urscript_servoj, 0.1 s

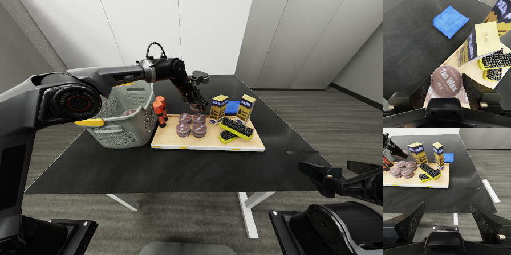R joints 5 -4 -28 -4 72 1, 90 -338 202, 78 -2 -63, -2 -100 1, 106. L joints -36 132 -121 -6 50 13, 443 -72 147, 35 -42 -84, -77 -64 0, 72. Camera -22 -24 439, 73 -2 -68, -4 -100 -1
servoj([0.0786, -0.0757, -0.4836, -0.0625, 1.2585, 0.0225]) # right
rq_move(2) # right
servoj([-0.6292, 2.3004, -2.1071, -0.0996, 0.8697, 0.2233]) # left
rq_move(84) # left

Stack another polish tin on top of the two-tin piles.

servoj([-0.6255, 2.3308, -2.0266, -0.1876, 0.7303, 0.3498]) # left
rq_move(181) # left
